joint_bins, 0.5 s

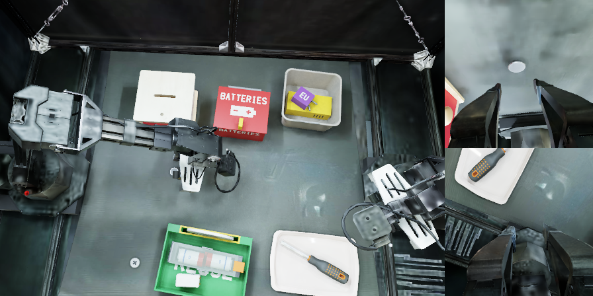R joints 29 -38 37 0 83 2, -87 -302 226, -7 13 -99, 89 46 0, 30. L joints 5 27 6 1 82 3, 38 133 43, -1 45 -89, -100 -1 1, 37. Camera -182 12 923, 30 0 -95, 4 -100 1

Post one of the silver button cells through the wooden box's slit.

129 128 128 128 128 129 114 128 129 130 128 125 128 128
